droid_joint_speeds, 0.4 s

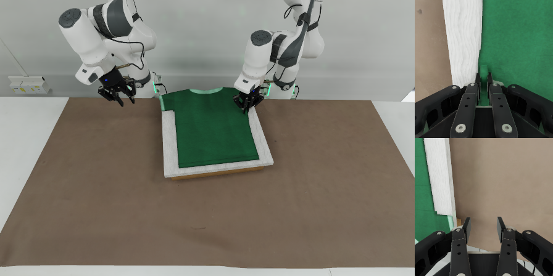R joints 13 -28 -11 -139 7 111 -6, 398 -343 206, -2 21 -98, 14 -97 -21, 44. L joints -20 -19 -21 -144 -8 127 -39, 343 142 108, 1 -1 -100, 13 -99 1, 12. Camera 1059 -38 880, -59 1 -81, 0 100 2

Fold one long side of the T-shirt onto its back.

[0.00, 0.00, 0.00, 0.00, 0.00, 0.00, 0.00, 0.50, -0.01, 0.00, 0.00, 0.00, 0.02, 0.00, -0.02, 1.00]
